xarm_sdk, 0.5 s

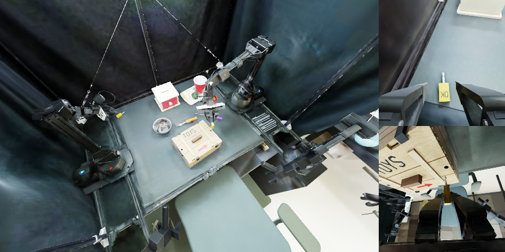R -126 -106 161, -56 20 -80, -33 -94 0, 11. L 340 362 66, 21 -72 -66, -97 -26 -3, 40. Camera -434 216 837, 45 -26 -85, -50 -87 0
right.set_servo_cartesian([-125.9, -106.2, 161.3, -179.8, 36.6, -19.2])
right.set_gripper_position(149)
left.set_servo_cartesian([340.1, 362.3, 65.7, -177.1, -49.0, -77.3])
left.set_gripper_position(538)

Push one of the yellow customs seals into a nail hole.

right.set_servo_cartesian([-124.5, -112.6, 155.0, -180.7, 36.6, -19.8])
right.set_gripper_position(0)
left.set_servo_cartesian([337.8, 362.2, 52.4, -180.2, -49.7, -74.4])
left.set_gripper_position(542)
